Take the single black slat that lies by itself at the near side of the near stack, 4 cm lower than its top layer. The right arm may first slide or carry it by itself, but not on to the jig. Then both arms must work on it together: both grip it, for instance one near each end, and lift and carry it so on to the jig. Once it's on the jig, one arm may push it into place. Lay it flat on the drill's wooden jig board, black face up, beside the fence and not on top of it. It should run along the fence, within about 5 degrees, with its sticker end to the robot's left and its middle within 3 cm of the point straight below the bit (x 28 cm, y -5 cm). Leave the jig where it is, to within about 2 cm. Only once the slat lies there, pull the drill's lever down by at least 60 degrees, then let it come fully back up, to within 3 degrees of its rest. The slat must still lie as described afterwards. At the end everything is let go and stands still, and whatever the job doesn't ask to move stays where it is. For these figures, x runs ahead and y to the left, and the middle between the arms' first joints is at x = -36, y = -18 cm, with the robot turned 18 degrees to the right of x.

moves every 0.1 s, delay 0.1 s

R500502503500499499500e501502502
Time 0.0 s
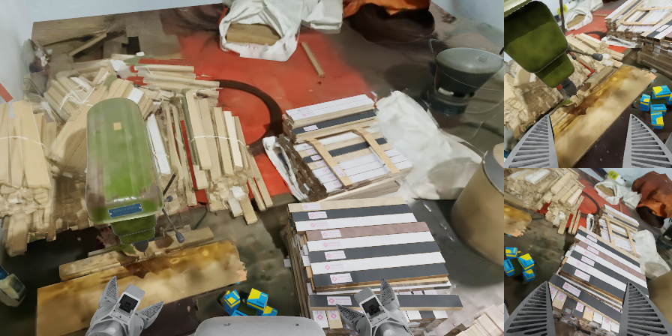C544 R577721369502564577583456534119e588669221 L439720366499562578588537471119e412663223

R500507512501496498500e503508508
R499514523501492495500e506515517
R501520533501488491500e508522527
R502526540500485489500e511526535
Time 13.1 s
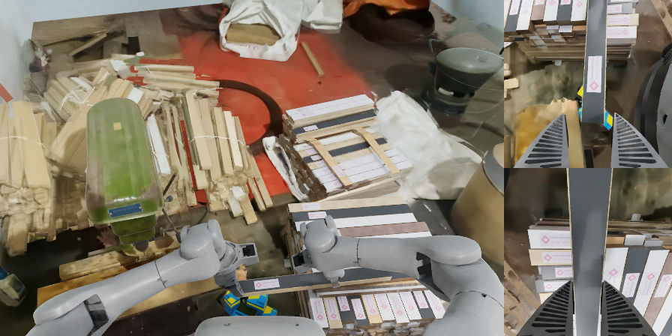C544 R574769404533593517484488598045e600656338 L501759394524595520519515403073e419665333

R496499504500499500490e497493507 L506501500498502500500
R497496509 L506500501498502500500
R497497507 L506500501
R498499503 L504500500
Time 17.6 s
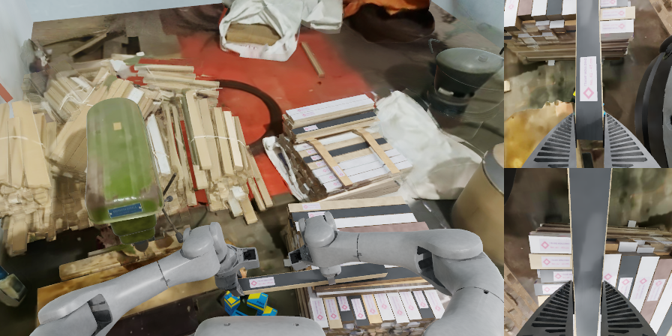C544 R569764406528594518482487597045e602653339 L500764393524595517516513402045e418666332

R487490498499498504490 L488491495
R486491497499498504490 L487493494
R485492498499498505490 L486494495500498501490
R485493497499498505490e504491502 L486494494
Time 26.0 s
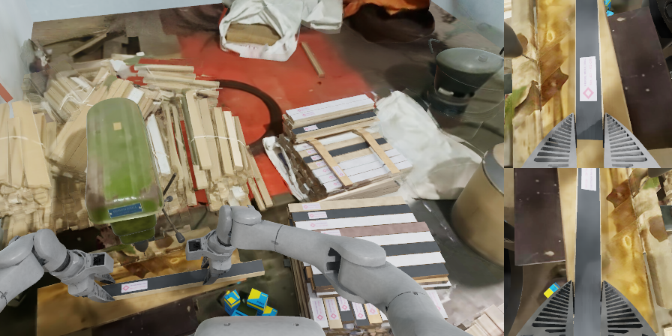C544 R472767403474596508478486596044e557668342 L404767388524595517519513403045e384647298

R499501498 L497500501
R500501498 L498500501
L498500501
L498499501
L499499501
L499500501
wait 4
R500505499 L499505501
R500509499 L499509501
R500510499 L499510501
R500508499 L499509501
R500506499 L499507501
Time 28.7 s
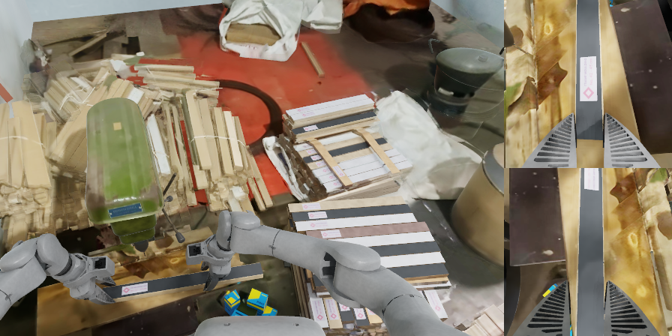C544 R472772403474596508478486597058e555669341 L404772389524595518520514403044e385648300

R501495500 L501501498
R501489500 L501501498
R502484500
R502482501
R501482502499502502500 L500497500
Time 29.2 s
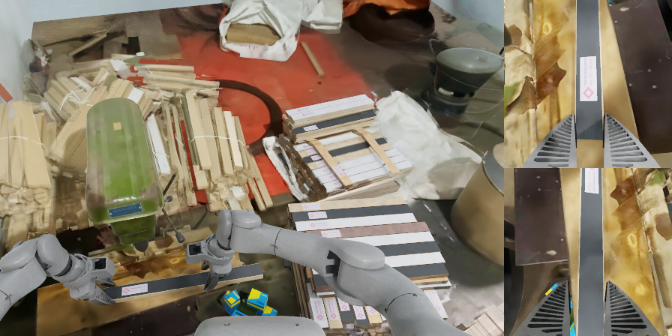C544 R473768402474596508478486597058e558668341 L404773389523596518520513403044e385648300

R501482502499504504500 L499495500
R501483501498506506500 L496496502500500501490
R501485500498507507500 L495497503
R502487499497508508500 L492498504500499501490
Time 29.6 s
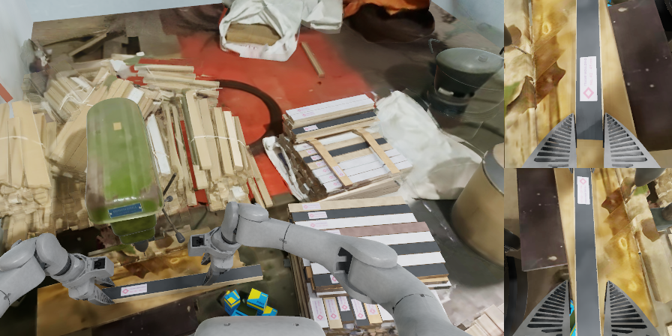C544 R472761402467594507487488598058e564668341 L403772389523596517519513403044e385647300

R502487497497508509500 L489499504500498502490
R502488497497509509500 L488499505
R502488497496510510500 L487500505501498502490
R502488497495511511500 L486499506
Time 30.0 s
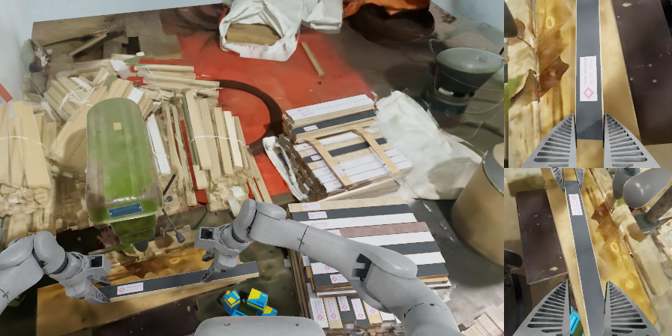C544 R472755402455589508501492600058e571672338 L399772389521596517521513403044e385647301

R503489496495511511500e513519479 L486499506500498501490
R502490495496511511500e511520476 L486499506500498501490
R501493492495510511500 L488499506501498501490
R501492493495511511500 L488499505
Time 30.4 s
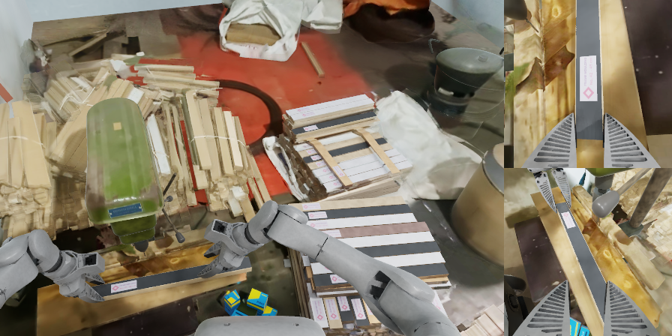C544 R472749401442581510518500598058e576679330 L394772390520596518524512404044e385647302

R501490496496511511500 L488499506501499502490
R499491495495511511500 L488498507500498502490
R499490496495511511500 L487499506
R498490495495511511500 L485499506501498502490
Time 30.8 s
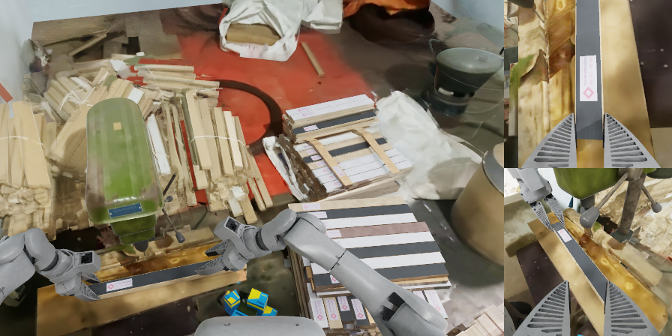C544 R471743402432571516533510594058e578685321 L390772392518597518526512404044e385647303

R498490495496510511500 L487499506501498501490e500495505
R497489496496510511500 L487499505e500495507
R495487497496511511500 L485495508501498502490
R493487498495510511496 L486496508
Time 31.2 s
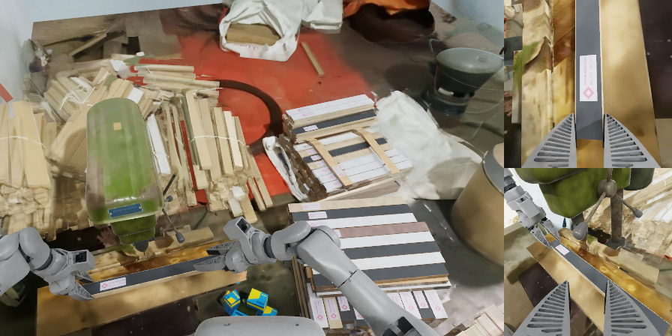C544 R471737402425561524545522587058e577690311 L385772392516597518528513405044e386646305

R493488497495510511500 L486498507500498501490
R494487500496510511500e483512472 L487499506500498501490
R493488498496509511500 L489498506
R494493497498506507500 L493498504
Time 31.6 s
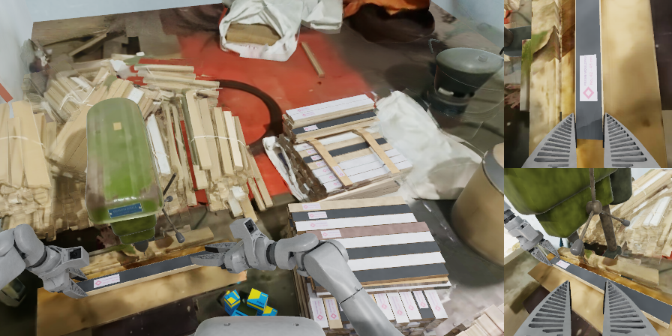C544 R469732402420551531553535577055e572695301 L380772394515597518531513406044e386646307

R494492500498505506500 L493499504501499501490
R495489503498506507500 L493499505
R495489503498506506500 L492499505
R495490502498506506500 L493499504500499501490
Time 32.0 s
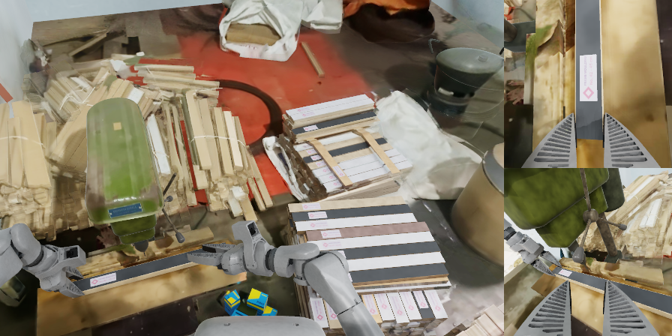C544 R467729403419546536556542572055e567696295 L377772395514597518532513406044e387646308

R496490503499506506500 L495499503
R496491502499505506500 L494500504e500495506
R497492502499504505500 L494500503e500494505
R498492503499504504500 L495495506501499501490
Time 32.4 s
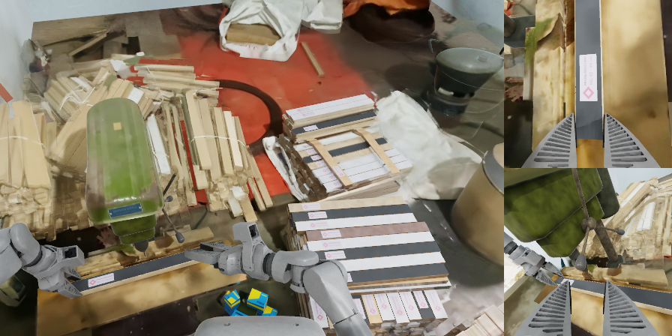C544 R466727403418541540557547567055e564697291 L376772394513598517533512406044e387646309

R498492504499504504500 L496497505
R498492503499504504500 L497498504
R498493503500504504500 L497499504
R498493503500503504500 L499499503
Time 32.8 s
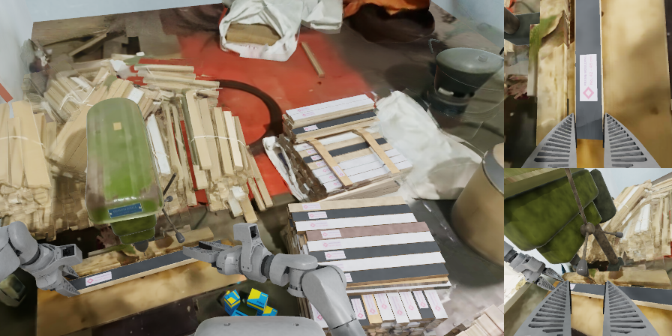C544 R465725404418538543558551564055e561698289 L374772395512598518534513407044e387645310

R499494503499503503500 L499499503
R500494504499504503500 L499499503
R499494503499503503500 L499499503501500501490
R499493503500503503500 L499499503
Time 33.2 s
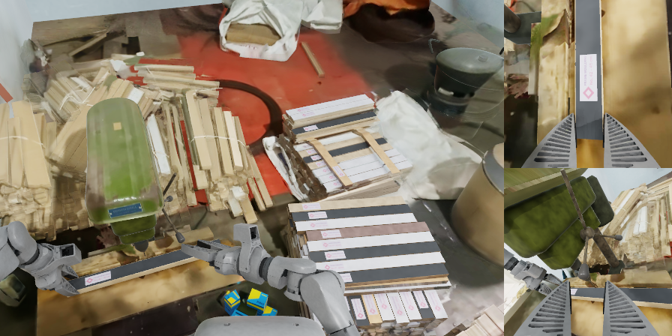C544 R464723404419535546558555560055e558698286 L374772396512598518534513407044e387645310

R499493503500504503500 L498500501
R499493503499504504500 L497500501
R500493503499503504500 L497500501e500495504
R500494504500503503500 L497500501e500495504
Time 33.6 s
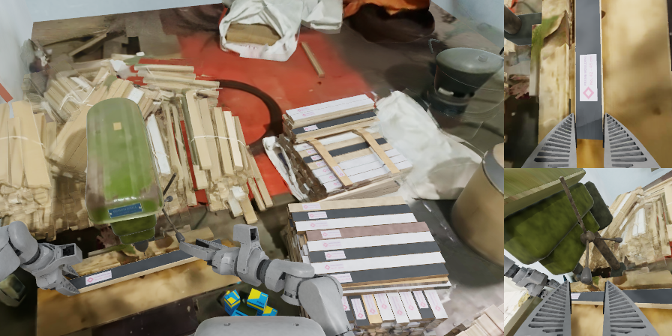C544 R463721405419532549558559557055e556698283 L374773395511598518534513407044e387645310

R501496503 L498496503
R501497502 L500498503
R502498503
R502498503
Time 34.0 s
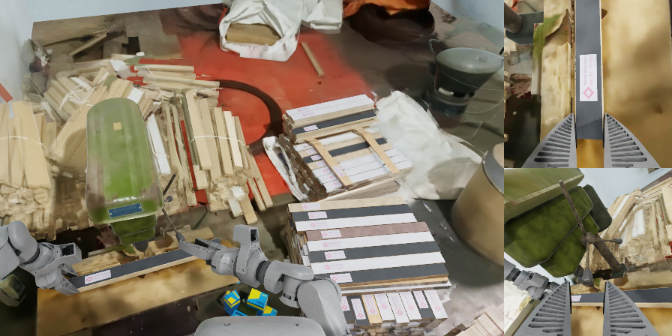C544 R463721405419532550558559556055e555698282 L374772396511598519534514407044e387644311

R502498503
R502499502
hold
hold
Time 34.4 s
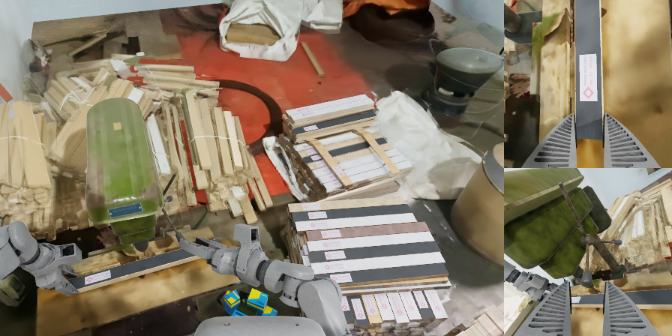C544 R463721405419532550558559556055e555698282 L374772396511598518534514407044e387644311

hold
hold
L500499500500500500514
L500499500500500500512
L501500501500500500510
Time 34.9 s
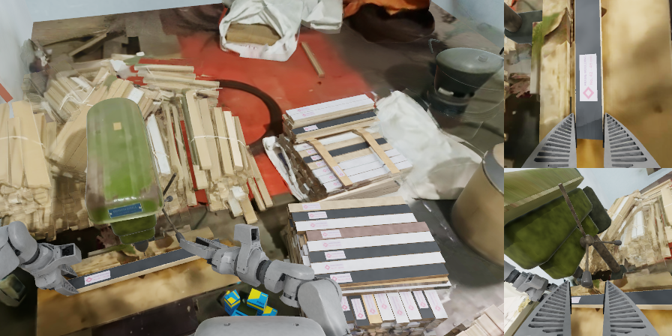C544 R463721405419531550558559556055e555698282 L373772396511598518534514407052e387644311

hold
hold
hold
hold
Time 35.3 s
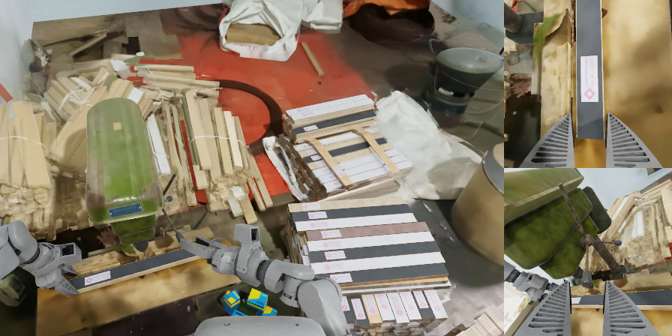C544 R464721406420531550558559556054e555697283 L374771396511598519534514407053e387643311

R496501502500500500495 L500495498
R493502504500500500495 L500489497
R490503505500499500493 L499487496
R490503506500499500495 L499487495
R490502506500500500494 L498487494499500500505
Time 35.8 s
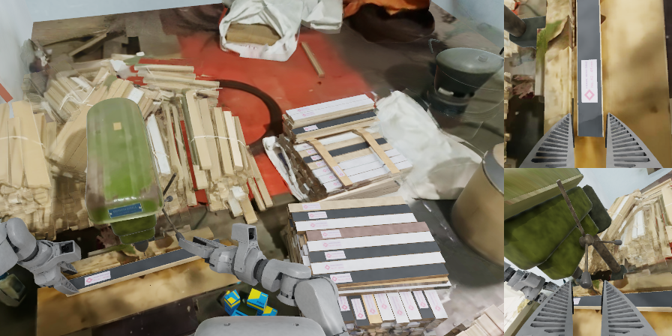C544 R461722407419532550558559556044e554697284 L374766395511598518533514407054e385640308

R490501505 L497488493499500501505
R490502505500500500495 L497487494500499501507
R490503506 L497488493500499500505
R490503506500500500495 L496488492500500500508
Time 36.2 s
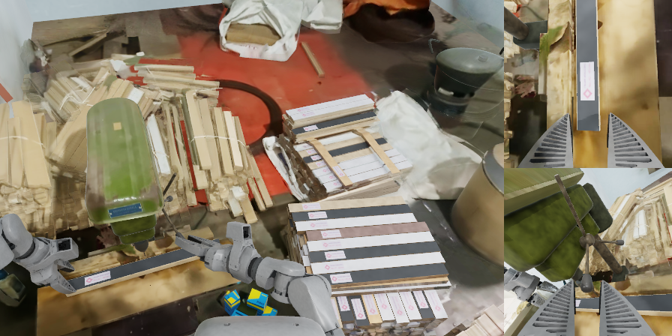C544 R457723409419531550558559556038e552697286 L374761393511598518534514407062e383637305

R490503506 L496488492500500500506
R493501504500500500491 L496493494
R497500502500500499491 L497498497
R498500501500500499491
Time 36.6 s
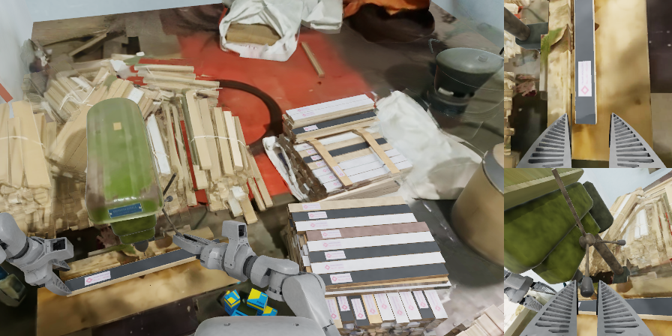C544 R456724411420532550558559556027e551696288 L373759391511598518533514407066e382634303

R498500499500499500491
R498500499500499500491
R498500500500500500491
R499500500500500500492
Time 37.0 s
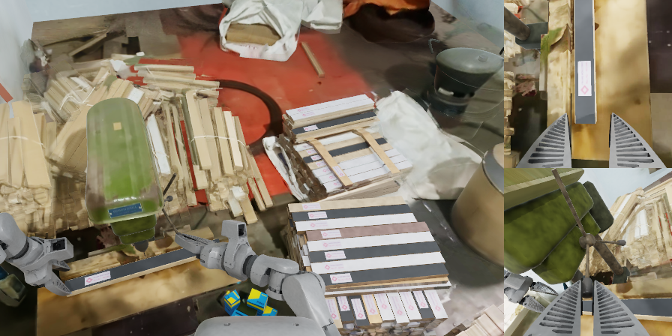C544 R455723410419531550558559556014e551696288 L373759391511598518534514407066e382634303

R500501500500500500493
R500500500500500500495
R500500500500500500495
R499506501504498497506
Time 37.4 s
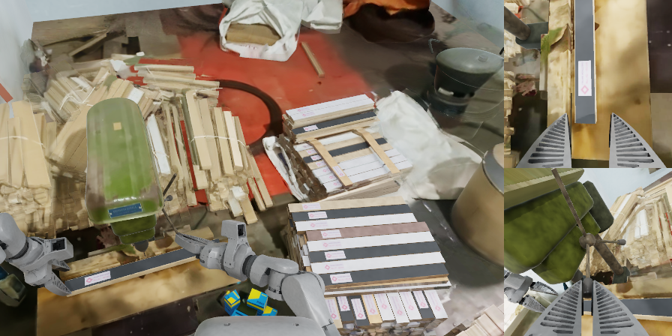C544 R455724410420532550558558557014e552696288 L373759391511598518534514407066e382634303

R499511502507497495500
R499512503509496494500
R499512504509496494500
R499512505508497495500
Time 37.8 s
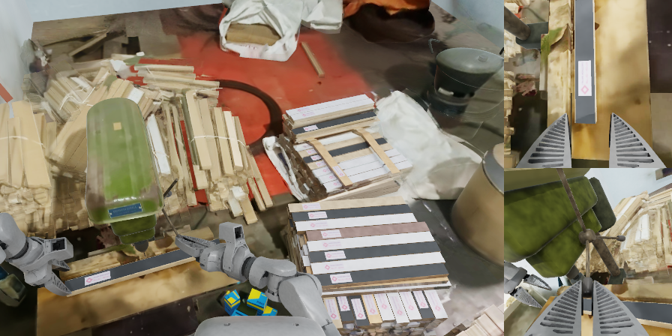C544 R454729412420532550560546566015e554697290 L373759391511598518534514407066e382634303

R499513506508497495500
R499512506508497495500
R499512507507497495500 Le501506498
R498512507507497495500 Le501506498
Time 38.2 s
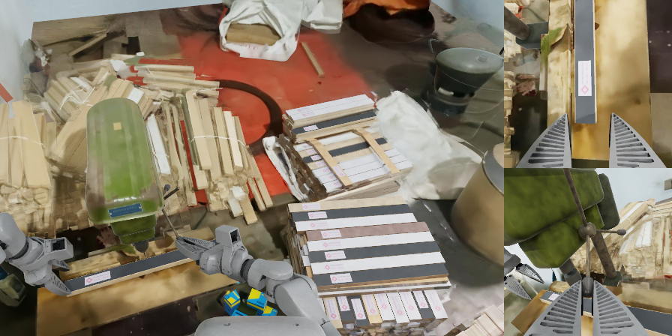C544 R454734414420532550559536572015e556697292 L373757393511597520534515407066e382635303

R498512508507497495500 L500507493
R499511509506497496500 L498502498
R499511509506498496500 L497498503
R498511510506498496500 L498498503
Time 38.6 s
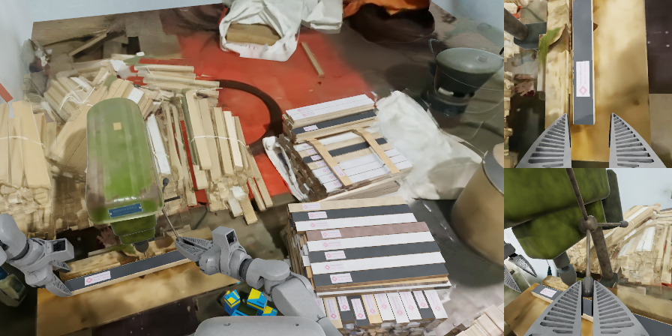C544 R452738416420532550558526577015e556696296 L373759391511598518534513407066e382636303

R498511511506498496500 L501499501
R498510511506498496500
R498509512506498496500
R498509512506498496500
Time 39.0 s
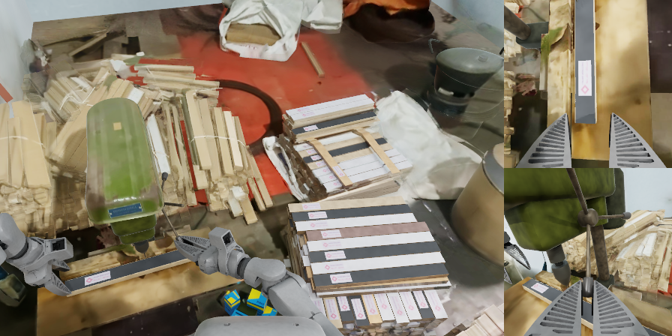C544 R451743421420532550557515581015e555694301 L373759391511598518534514407066e382636303

R498508512506498496500
R499504508503499497500
R499504508503499497500
R499505509504499497500
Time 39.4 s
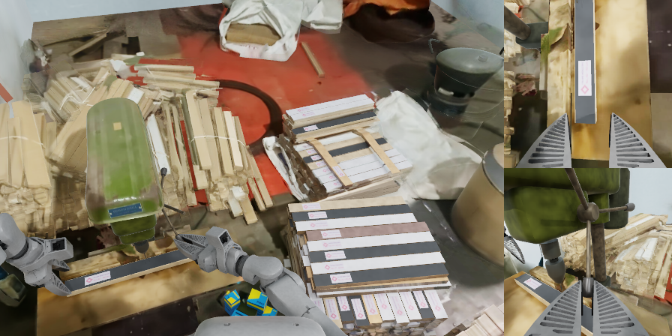C544 R450745424420532550555508583015e553693305 L373759391511598518534514407066e382636303

R499504509504499497500
R499503509503499498500
R499503509503499498500
R499503509503499498500
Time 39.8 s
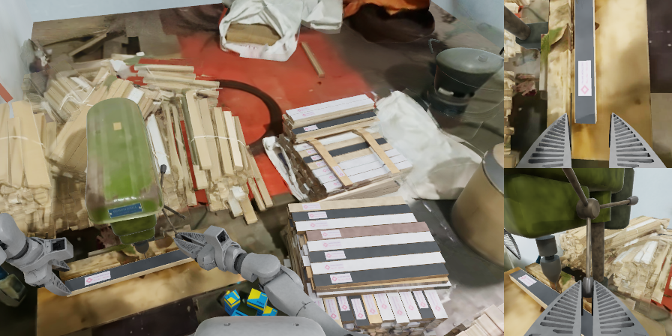C544 R449747426420532550554503584015e551691308 L373759391511598518534514407066e382636302

R499502508503499498500 Le501505498
R499501507503499498500 Le501505498
R500501506503499498500 L501504496
R500501506
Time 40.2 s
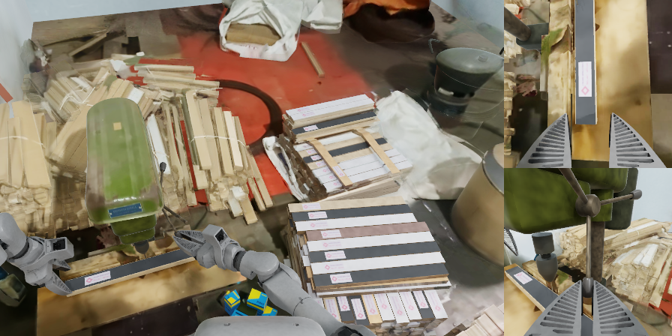C544 R448748429420532550553499585015e549689312 L374759391511598518533513407066e382637302

R500501506502500498500 L498497502
R500501506 L499498502
R500501506502499499500
R499501506502499499500
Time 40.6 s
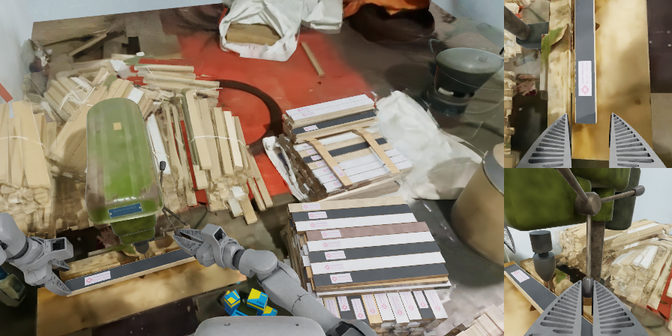C544 R448749430420532550552496585015e548688314 L373759392511598518534514407066e382637302

R499500507502499498500
R500500506502500498500
R500500506503500498500
R500500506503500499500
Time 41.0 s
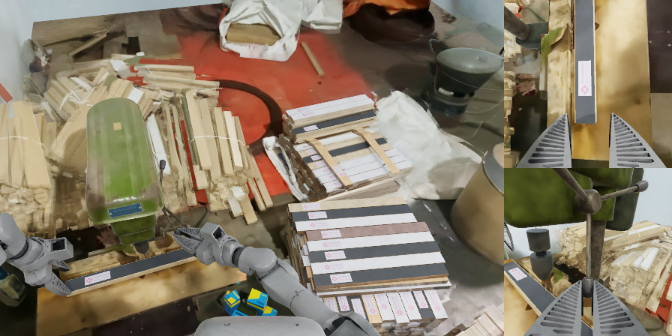C544 R447749432420533550551493586015e546686317 L373759391511598518534514407066e382637302

R499500507502500499500
R500500506
R500499504
R501499502
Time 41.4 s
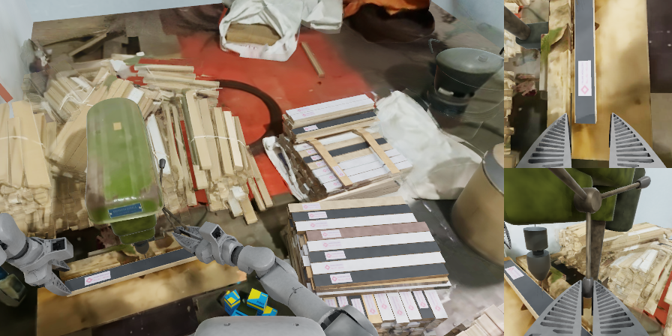C544 R447749433420533550551491586015e545685318 L373759391511598518534514407066e382637302

R501499502
R501499502
R501499502
R501499502
R501499502
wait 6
R502498496498501501500
R504496491496502503500
R505495488495502504500
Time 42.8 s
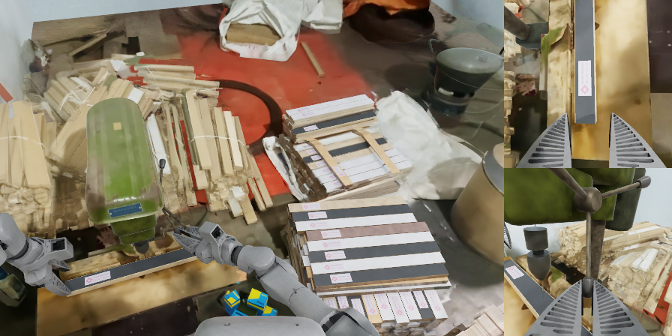C544 R447749431420533550552495585015e547687315 L373759391511598518534514407066e382637302

R505495487495502505500
R505494487494502505500
R505494487494502505500
R505493487495503504500
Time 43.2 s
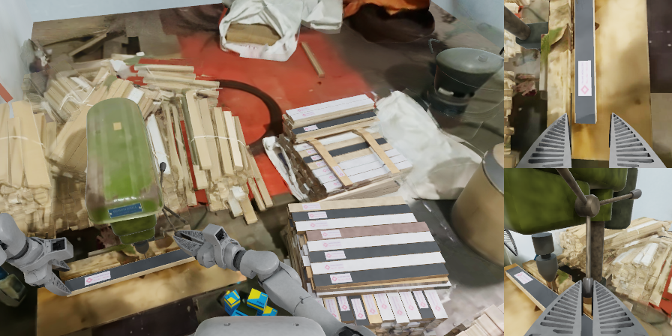C544 R449746426420533550554504584015e551691308 L373759391511598518534514407066e382637302

R505493487495503504500
R504492487494502505500
R504492488494502505500
R504491488494502504500
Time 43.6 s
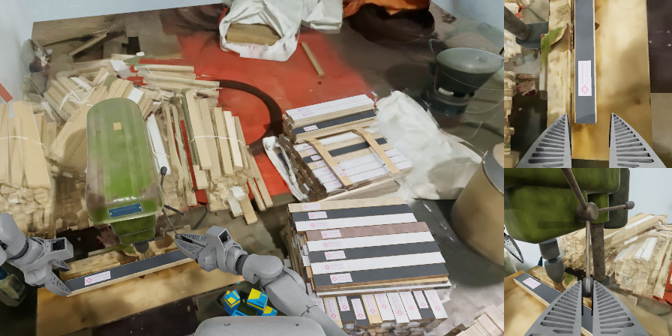C544 R451743422420533550557513581015e554694303 L373759391511598518534514407066e382637302

R504491488494502504500
R503490489494502504500
R503490489494503505500
R503489489494503505500
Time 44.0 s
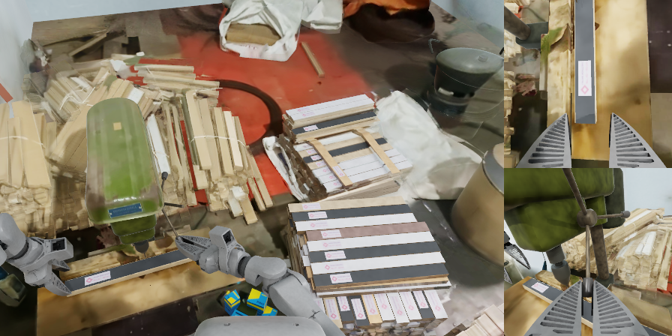C544 R452740418420533550558523578015e556695298 L373759391511598518534514407066e382637302

R502489489494502505500
R502489490494502505500
R502488490494502505500
R501488491493502505500
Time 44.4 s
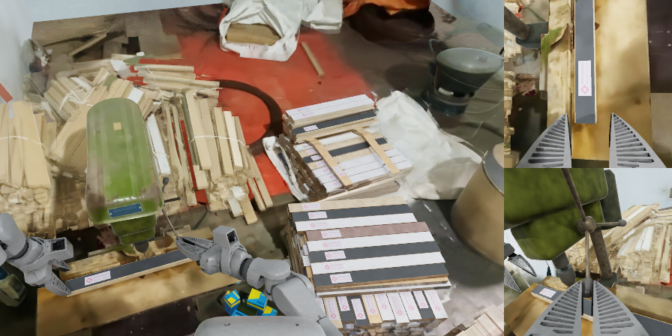C544 R454736415420533550559531574014e556696294 L373759391511598518534514407066e382637302

R501487491493502505500e492501488
R501487492493503505500e490501488
R500486492493503506500
R500486492492503506500
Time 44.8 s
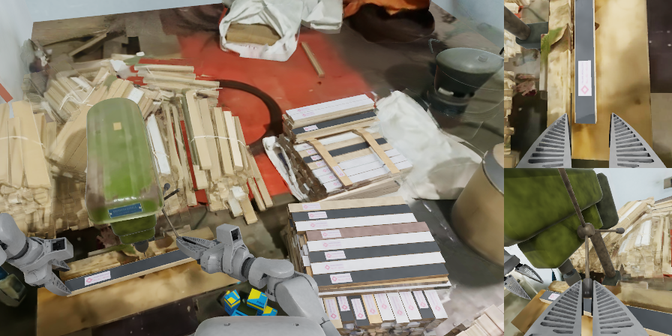C544 R455731413420533550560542568014e554697291 L373759391511598518534514407066e382637302

R499486493492503506500
R499485493492503507500
R498485494491503507500
R498490495494502505531
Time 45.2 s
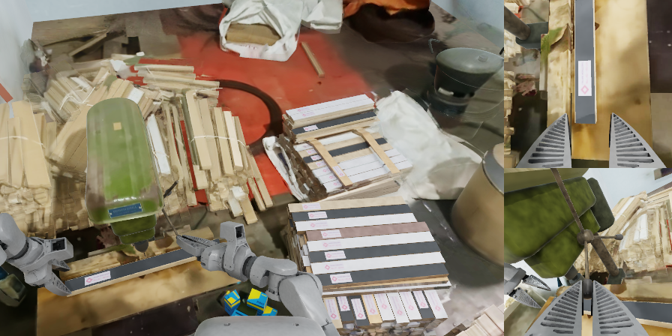C544 R456725411420532551559555559020e551696288 L373759391511598518534514407066e382637302

R497494496498500502531
R498499496499499501518
R498500497
R498499498
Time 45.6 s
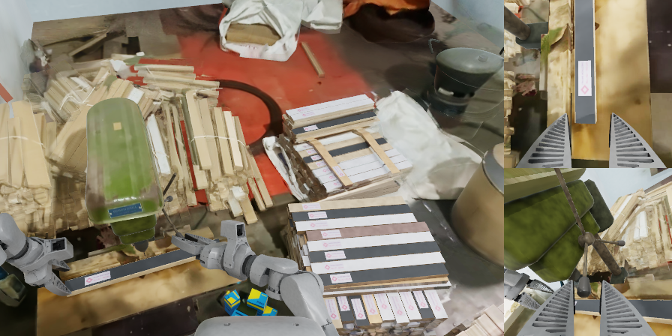C544 R455725411420532550559556558043e550696288 L373759391511598518534514407066e382637302

R498499498
hold
R503498496500500500513
R508497494500500500513
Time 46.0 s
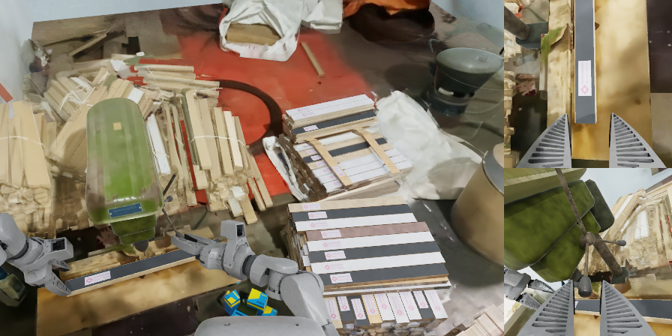C544 R456724410419532550559556559051e551696287 L373759391511598518534514407066e382637302

R510497492500500500508
R510498491
R510498491
R510498492
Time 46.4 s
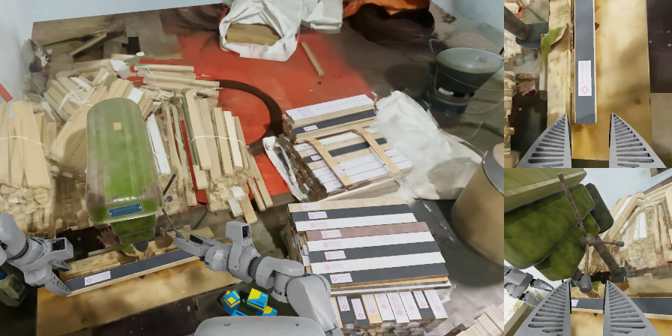C544 R460722408420532550559556559056e552697285 L373759391511598518534514407066e382637302

R506499494
R505498494
R507496493
R507493493500500500507
